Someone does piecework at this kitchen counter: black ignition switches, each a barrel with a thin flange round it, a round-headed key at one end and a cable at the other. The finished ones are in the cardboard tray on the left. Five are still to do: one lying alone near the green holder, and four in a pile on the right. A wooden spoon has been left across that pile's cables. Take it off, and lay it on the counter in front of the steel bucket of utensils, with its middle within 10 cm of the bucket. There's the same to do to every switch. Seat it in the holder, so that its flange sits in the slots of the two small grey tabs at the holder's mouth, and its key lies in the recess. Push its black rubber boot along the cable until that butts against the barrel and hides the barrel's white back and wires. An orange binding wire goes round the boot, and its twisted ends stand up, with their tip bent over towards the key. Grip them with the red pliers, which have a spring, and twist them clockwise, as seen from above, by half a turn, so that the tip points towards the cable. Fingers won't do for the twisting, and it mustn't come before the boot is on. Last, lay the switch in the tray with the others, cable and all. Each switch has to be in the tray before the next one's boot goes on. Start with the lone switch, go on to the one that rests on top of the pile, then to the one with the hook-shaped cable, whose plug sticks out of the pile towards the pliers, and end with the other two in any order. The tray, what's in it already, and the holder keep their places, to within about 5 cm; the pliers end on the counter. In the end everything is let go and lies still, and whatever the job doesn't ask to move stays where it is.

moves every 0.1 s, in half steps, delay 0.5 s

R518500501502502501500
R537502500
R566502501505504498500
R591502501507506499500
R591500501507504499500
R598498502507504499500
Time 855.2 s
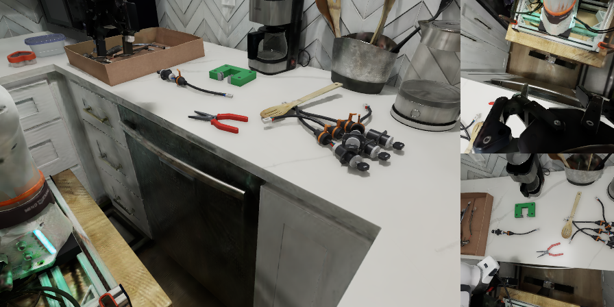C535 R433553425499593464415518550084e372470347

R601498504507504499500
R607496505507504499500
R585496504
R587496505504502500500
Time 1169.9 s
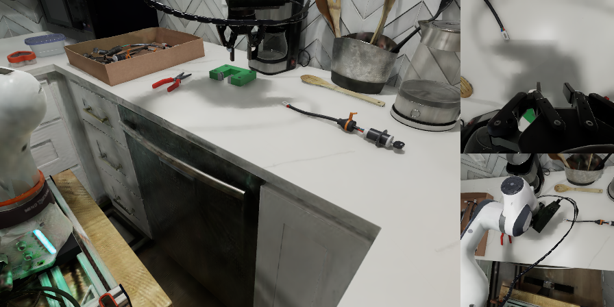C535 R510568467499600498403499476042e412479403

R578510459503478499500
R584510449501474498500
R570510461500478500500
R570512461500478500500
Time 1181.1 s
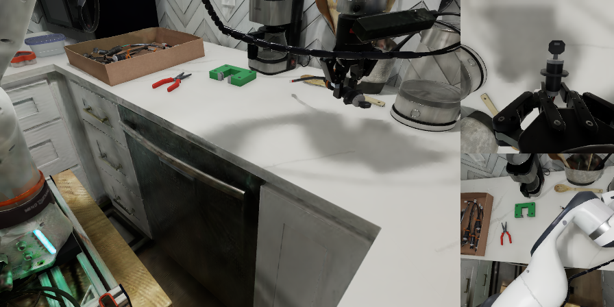C535 R563571413506600501402506480027e440490396

R415502507500560500490
R418502507500560500490
R417502508500558500490
R416502510500558500490
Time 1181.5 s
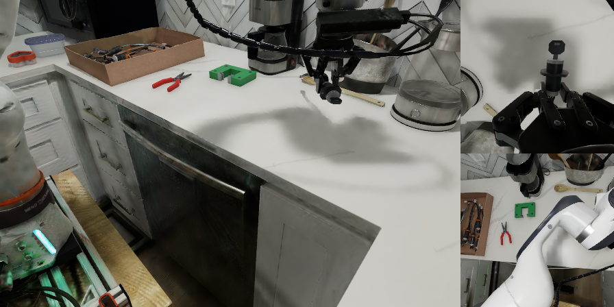C535 R553570417504600499401504509027e433485397

R416502510502558501490
R418504511503558499490
R419504509503558499490
R418506511503558499490
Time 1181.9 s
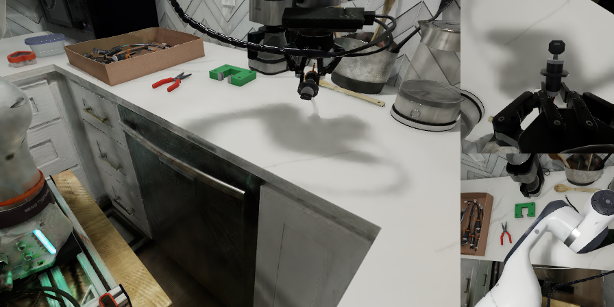C535 R544569421502600498408503538027e426481396

R421508513503558499490
R424508517503558499490
R427510519503558499490e470468430
R431512521503558499490e476472433
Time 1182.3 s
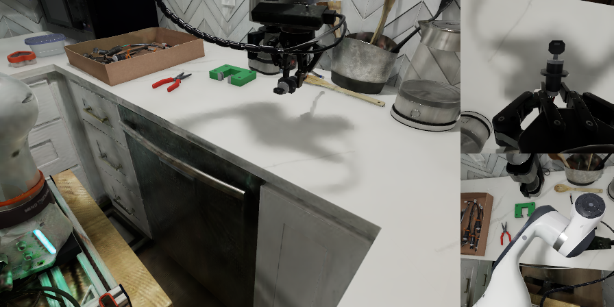C535 R535569425501600498423502564027e420477394

R436512524504556498490
R440510528504556498490
R442510534504556498490
R444512537501556498490
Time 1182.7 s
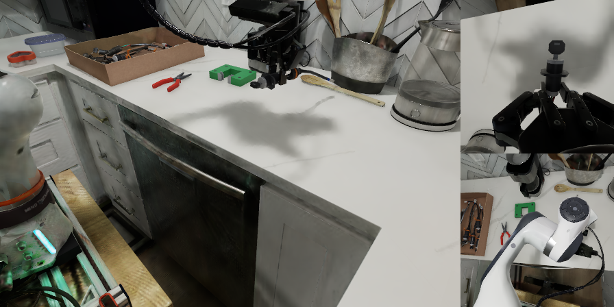C535 R526568429500600498446502584027e415474389

R451514539499556497490
R455516539499556497490
R460516539497556498490
R462516538497556498490
